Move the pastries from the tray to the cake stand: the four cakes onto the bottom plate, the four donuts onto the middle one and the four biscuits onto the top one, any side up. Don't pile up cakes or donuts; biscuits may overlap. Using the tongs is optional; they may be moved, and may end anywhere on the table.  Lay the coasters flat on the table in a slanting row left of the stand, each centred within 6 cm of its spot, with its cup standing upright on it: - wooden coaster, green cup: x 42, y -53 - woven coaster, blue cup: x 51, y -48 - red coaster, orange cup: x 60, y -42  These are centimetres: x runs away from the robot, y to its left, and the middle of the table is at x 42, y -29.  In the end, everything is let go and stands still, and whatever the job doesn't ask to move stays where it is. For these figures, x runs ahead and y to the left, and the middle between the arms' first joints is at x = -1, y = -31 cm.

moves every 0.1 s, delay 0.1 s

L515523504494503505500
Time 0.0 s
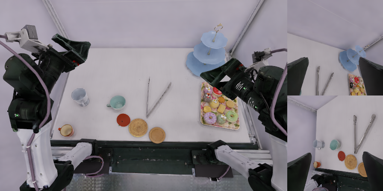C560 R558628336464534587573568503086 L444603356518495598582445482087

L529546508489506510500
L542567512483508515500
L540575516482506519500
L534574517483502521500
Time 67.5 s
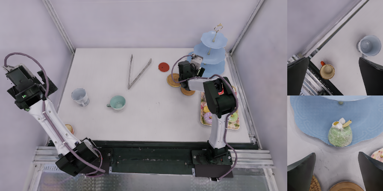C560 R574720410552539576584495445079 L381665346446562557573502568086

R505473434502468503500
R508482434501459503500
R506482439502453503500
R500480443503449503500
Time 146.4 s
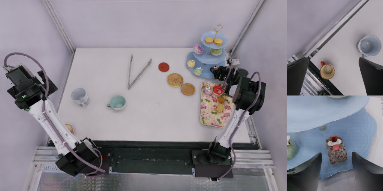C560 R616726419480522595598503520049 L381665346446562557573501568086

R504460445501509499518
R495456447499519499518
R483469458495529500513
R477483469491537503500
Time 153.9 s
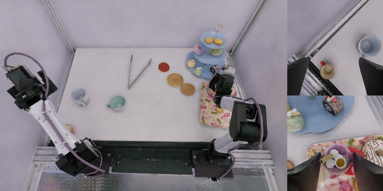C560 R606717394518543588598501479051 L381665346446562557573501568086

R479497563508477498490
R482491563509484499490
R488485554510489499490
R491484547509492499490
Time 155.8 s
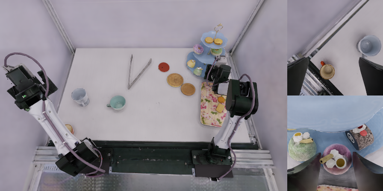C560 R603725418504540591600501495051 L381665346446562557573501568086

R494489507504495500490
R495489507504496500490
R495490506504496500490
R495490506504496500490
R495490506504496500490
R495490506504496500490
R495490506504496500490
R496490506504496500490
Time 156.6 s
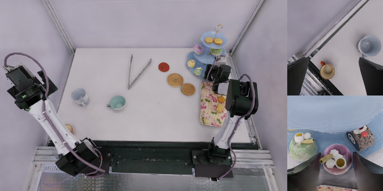C560 R602724418503540592600501497051 L381665346446562557573501568086

R497492505503497499490
R498494503
R499497502
R499498501
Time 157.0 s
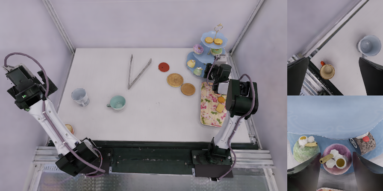C560 R602723419501538593600501499051 L381665346446562557573501568086

R499498501
R499503501501499500518
R499509501501499500518
R499509501501499500517
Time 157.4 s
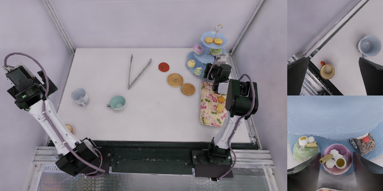C560 R602723420501536593600500499066 L381665346446562557573501568086

R499509499
R499505498
R499503497
R499504497
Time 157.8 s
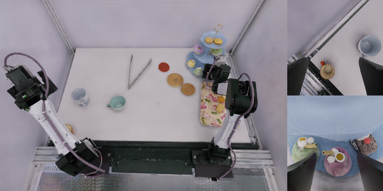C560 R602724420501536593600500499068 L381665346446562557573501568086

R499505496
R499502485
R499500474
R499493458
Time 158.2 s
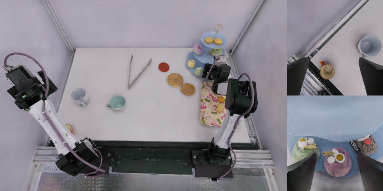C560 R601725419500536593600501500068 L381665346446562557573501568086

R500480450
R506466443498503500487
R512464437494506501487
R523481430482513503490
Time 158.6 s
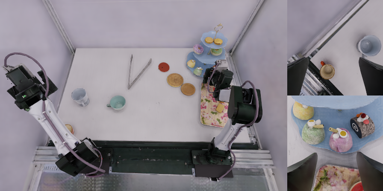C560 R601715405501535594600500499056 L381665346446562557573501568086

R530502426471519506500
R535523422461523508500
R538534419455526510500
R529540433463522509500
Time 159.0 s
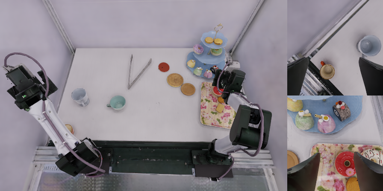C560 R610710389513553584599502484055 L381665346446562557573501568086

R518543447472516507500
R506538461481510505500
R502529473487506503500
R502524478490506503500
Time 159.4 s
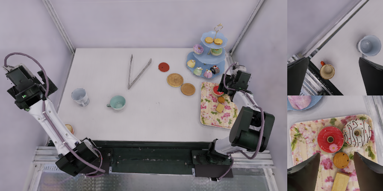C560 R614715380519567572596502473055 L381665346446562557573501568086

R502520480491505502500
R502519481492505502500
R501519481492505502500
R501518482492505502500
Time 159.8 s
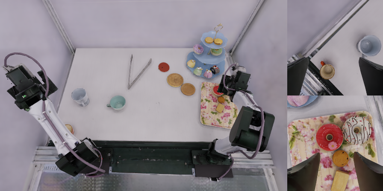C560 R614715380519568571596501473055 L381665346446562557573501568086

R501518482493505502500
R501518482493504502500
R501518482493504502500
R501517483493504502500
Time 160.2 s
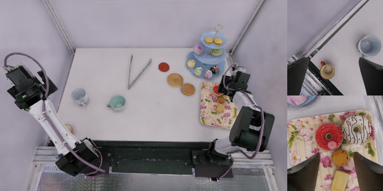C560 R614716379520568571596501472055 L381665346446562557573501568086

R501516484493504502500
R501516484493504502500
R501516484493504502500
R501516484493504502500
R501516484493504502500
R501515485494504502500
R501512488495503502500
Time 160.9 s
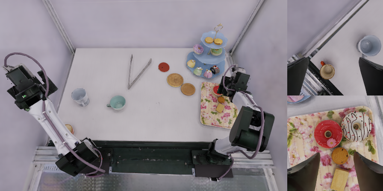C560 R614718377520571568596501471055 L381665346446562557573501568086

R501506493497502501500
R501502498
R501501498
hold
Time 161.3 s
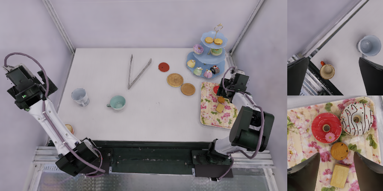C560 R614720376520573566595501470055 L381665346446562557573501568086

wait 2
R503514499
R504527498
R505534497
R505530499
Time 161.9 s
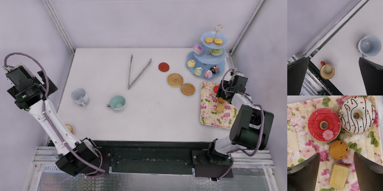C560 R614728373519576562595502468055 L381665346446562557573501568086

R505516506506499498500
R504507510508499497500
R503505510507498497500
R502506508506498498500
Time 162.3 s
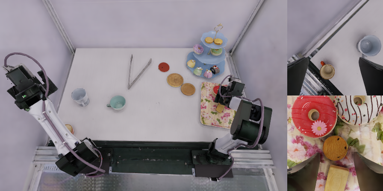C560 R615733372521575563595501467055 L381665346446562557573501568086

R500506505503498499500
R499506502
R498507499
R497507498
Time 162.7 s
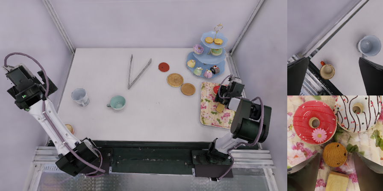C560 R615733374522572566595501468055 L381665346446562557573501568086

R497507498499499501462
R497507497499499501462
R496507497499499501473
R496507497498498501478
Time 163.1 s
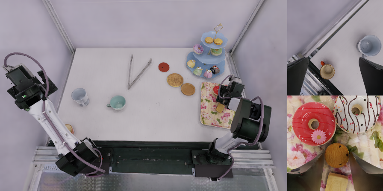C560 R616733374523571567594500467041 L381665346446562557573501568086

R496507496498498502478
R497507496498498502478
R496507496498498502490
R496507496498498501490
R496487497498498501490
R496468498498498501490
R496448499498498501490
R499430505
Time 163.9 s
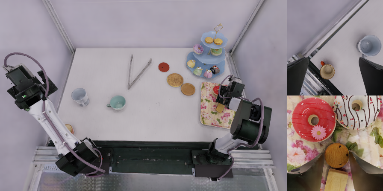C560 R615730373522574564594501467041 L381665346446562557573501568086

R497424510503498500490
R493430509
R482438515501500501490
R472439523502500500490
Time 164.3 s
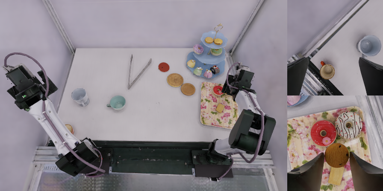C560 R616708378523570567594501467041 L381665346446562557573501568086

R464441534505502498490
R463443540507504497490
R465448544507506497490
R467451544507508497490
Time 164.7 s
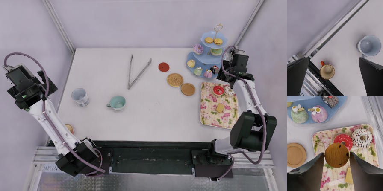C560 R603691390523565572595501469041 L381665346446562557573501568086

R469449545508509497490
R470446545510509496490
R471445546510509496490
R473447547510508496490
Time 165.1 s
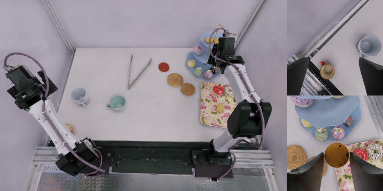C560 R591676406528559576594501465041 L381665346446562557573501568086

R487460549507507496490
R501474549505506497490
R516489547502505498490
R523498546500504498490
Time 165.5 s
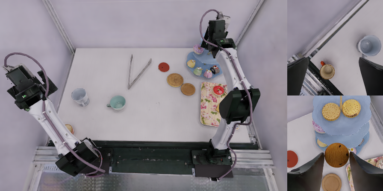C560 R586668424532553579592501462041 L381665346446562557573501568086

R524499539
R522496533
R513500520
R506503513
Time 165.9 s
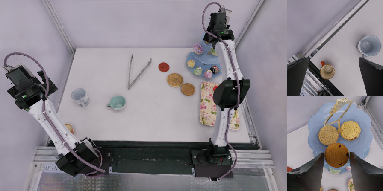C560 R595670436537553577590501456041 L381665346446562557573501568086

R501509505500496499490
R498512505501496499490
R498508505502496500490
R498490505505497500490
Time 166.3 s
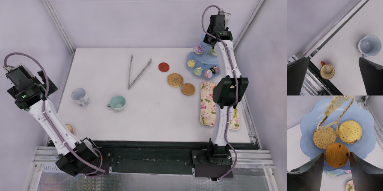C560 R596680437536558573590498457041 L381665346446562557573501568086

R498475504508497500490
R498475503507497500490
R498475503507497500490
R498476502507498499490
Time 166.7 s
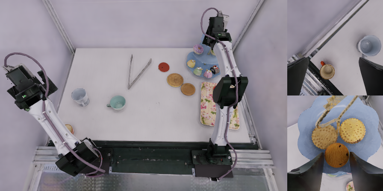C560 R595680437536557574591498458041 L381665346446562557573501568086

R498476502507498499490
R498476502507498499490
R500476502507498499490
R500476501506498499490
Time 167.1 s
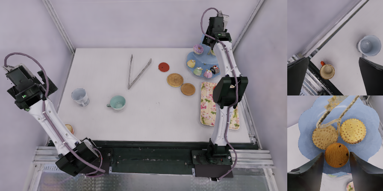C560 R595680437536557574591498458041 L381665346446562557573501568086

R500476501506498499490
R499476501506498499490
R499476501506498499490
R499476501506498499490
R500476501506498499490
R500476501506498499490
R500476501506498499490
R499476501506498500490
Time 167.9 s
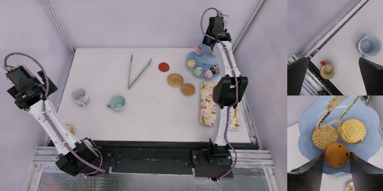C560 R595680437536557574591498458041 L381665346446562557573501568086

R499476501506498500490
R499476501506498500490
R498476501506498500490
R498476501506498500490
R498476501506498500490
R499476501506498500490
R499476501506499500490
R499476501506499500490
R499477501506499500490
R499478501506499500490
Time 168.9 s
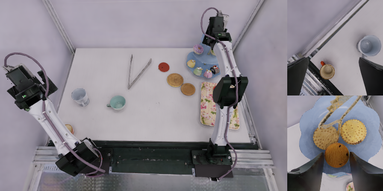C560 R595679438535557575591498459041 L381665346446562557573501568086

R499479500506499500490
R499479500506499500490
R500479500506499500490
R500482500505499500490
R499485500504499500490
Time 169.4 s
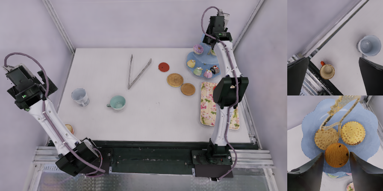C560 R595677438535555576591499459041 L381665346446562557573501568086

R499487500503499500490
R499488500503499500490
R499485500503499500516
R499483500503499500516
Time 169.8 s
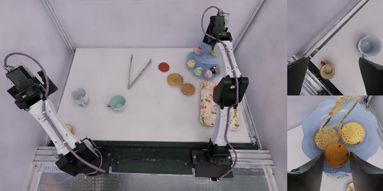C560 R595677438535555576591499459041 L381665346446562557573501568086

R499483500503499500514
R499486500
R499493499
R499496499
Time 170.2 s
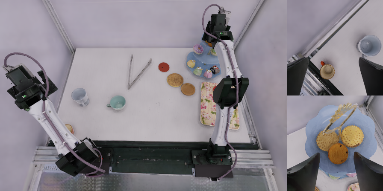C560 R595674438535553577591500459056 L381665346446562557573501568086

R494493488
R489489477
R482485461
R475474451503499499500
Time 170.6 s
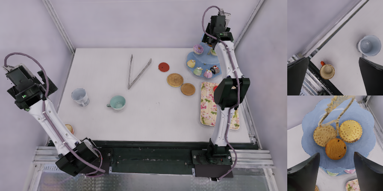C560 R595676432535557575591498459056 L381665346446562557573501568086

R480480445507504499525
R490494443508509498524
R513521450508517498518
R530541460508522497500
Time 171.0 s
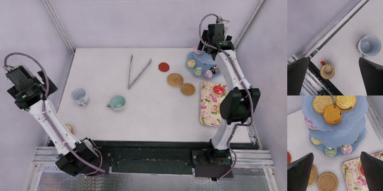C560 R589675412537555575590498457080 L381665346446562557573501568086

R538552468509524497500
R542555470509525496500
R545548471512526496500
R546541471514527496500
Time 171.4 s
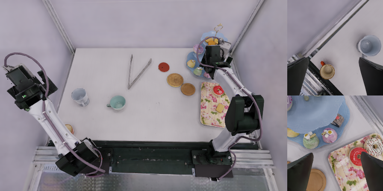C560 R598697400553555565580493441080 L381665346446562557573501568086

R545540471515527495500
R543542470514526495500
R532537480512520496500
R522531490510514497500
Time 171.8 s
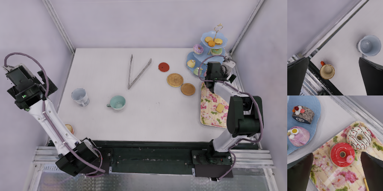C560 R610713389568548555565495424080 L381665346446562557573501568086

R512518501509509498500
R507511502506506498500
R504505500504504498500
R504504498502504498500
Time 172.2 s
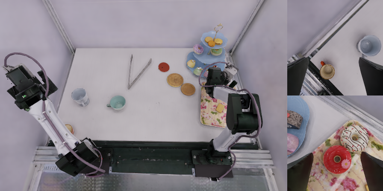C560 R612716390571544555561500421080 L381665346446562557573501568086

R504507496500504498500
R503508495498503499500
R503509494498503499500
R503509494498503499500
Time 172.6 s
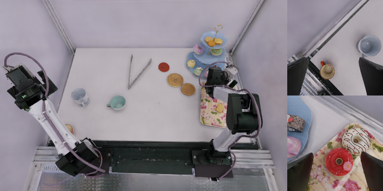C560 R613715391571543555561502421080 L381665346446562557573501568086

R503509494498503499500
R503509494498503499500
R503509494498503499500
R503509494498503499500
R503509495498503499500
R502508496498502499500
R501504498
hold
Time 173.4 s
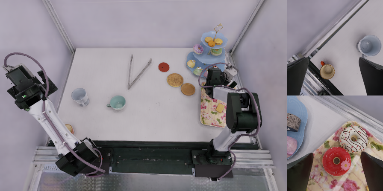C560 R613718389573543553559500419080 L381665346446562557573501568086

hold
hold
R499515500
R498530500
R497536500
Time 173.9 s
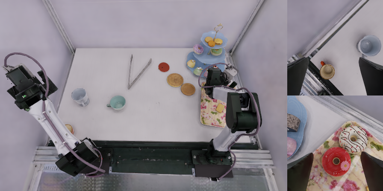C560 R613720389573543553559500419080 L381665346446562557573501568086

R497533501
R497518505
R497510507505500499500
R497511505503500499500
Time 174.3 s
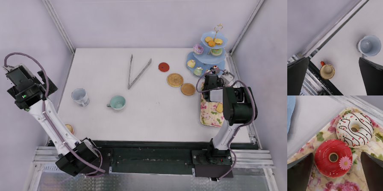C560 R613731388574544551558498419080 L381665346446562557573501568086

R497512504
R497508504
R497503503
R496502501501499500463
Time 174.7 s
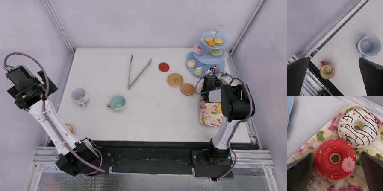C560 R613733389574542552557499418080 L381665346446562557573501568086

R496502501500499500463
R496502500500499500473
R497502500499499500483
R497502500499499500483
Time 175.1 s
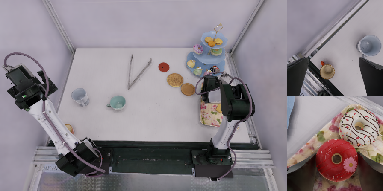C560 R613733389574542552557500418061 L381665346446562557573501568086

R496502501499499500483
R497502500
R497502501
R497482501
R497461501
R496442502
R495426506
R483425513502496500490
R471435515499495500490
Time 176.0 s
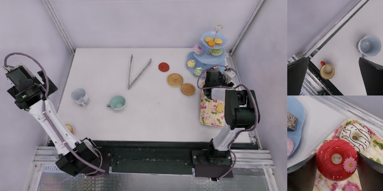C560 R613715392574540554558503418061 L381665346446562557573501568086

R454454521496492499490
R443464527496491498490
R439471530497491497490
R438478532496492496490
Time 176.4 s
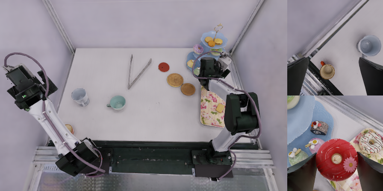C560 R596700401568538562566504425061 L381665346446562557573501568086

R440479533496492496490
R442476534498493496490
R464479539499494497490
R486484543499496497490
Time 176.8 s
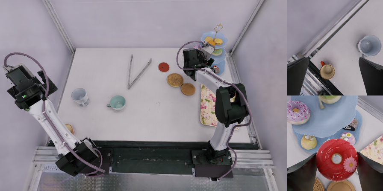C560 R577694414563536569573503432061 L381665346446562557573501568086

R514494542497498497490
R529500541496498497490
R532502535496497498490
R526499533498496499490
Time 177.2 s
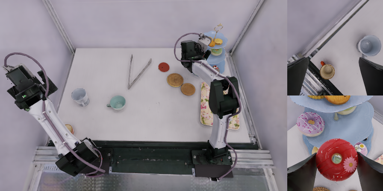C560 R584696426566536566571499430061 L381665346446562557573501568086

R512499527500494500490
R503502522501494501490
R498507517501494501490
R498510515501495501490
